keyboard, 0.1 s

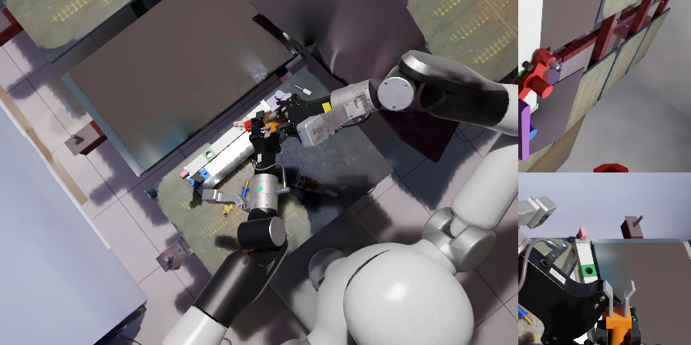R 38 869 170, -80 59 -13, -40 -35 85, 16. L 16 952 191, 3 30 95, -57 -78 26, 38. Camera 1302, 0 100 8, 100 0 0

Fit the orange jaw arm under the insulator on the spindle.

R> r1 x16 L> x38
